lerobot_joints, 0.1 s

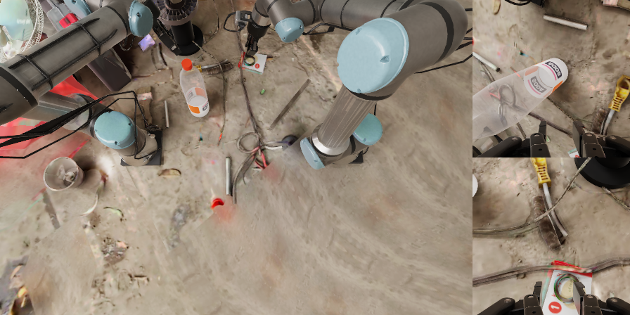R joints 113 -81 118 -132 -79 116, 389 -38 117, 2 21 -98, 100 -3 1, 40. L joints 60 -108 125 -107 -124 33, 290 224 246, -28 -48 -83, 82 33 -47, 34. Camera -304 29 991, 26 -1 -97, -1 -100 1
{"right_j1.pos": 113.5, "right_j2.pos": -81.5, "right_j3.pos": 117.8, "right_j4.pos": -132.3, "right_j5.pos": -79.4, "right_j6.pos": 116.0, "right_grip.pos": 46, "left_j1.pos": 59.8, "left_j2.pos": -107.5, "left_j3.pos": 125.0, "left_j4.pos": -107.3, "left_j5.pos": -123.8, "left_j6.pos": 33.2, "left_grip.pos": 39}

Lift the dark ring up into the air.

{"right_j1.pos": 116.3, "right_j2.pos": -72.7, "right_j3.pos": 112.8, "right_j4.pos": -130.4, "right_j5.pos": -89.2, "right_j6.pos": 118.3, "right_grip.pos": 83, "left_j1.pos": 54.7, "left_j2.pos": -108.2, "left_j3.pos": 120.7, "left_j4.pos": -110.8, "left_j5.pos": -119.3, "left_j6.pos": 3.4, "left_grip.pos": 40}
